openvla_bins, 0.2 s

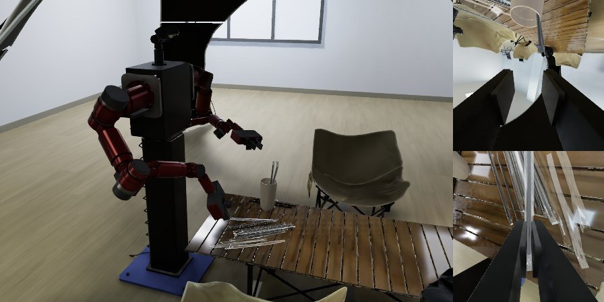R -3 285 1755, 39 74 54, -2 60 -80, 4. L 158 -23 2075, 49 49 -72, 84 -3 55, 31. Camera 976, 0 -94 -34

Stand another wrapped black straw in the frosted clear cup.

134 113 131 146 137 137 11 128 128 128 128 128 128 96
